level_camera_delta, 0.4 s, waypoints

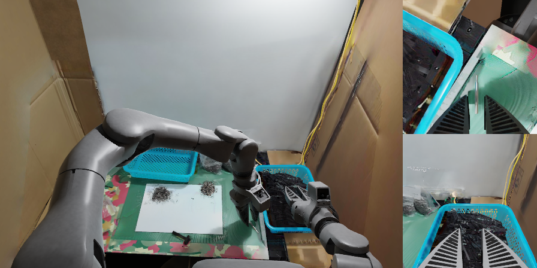R 309 751 593, -5 47 88, 100 1 5, 31. L 170 854 546, 18 98 -6, -86 13 -50, 25. Camera 878, 0 65 76, 100 0 0

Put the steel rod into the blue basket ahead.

R499490500500500499501 L499502500500500500499
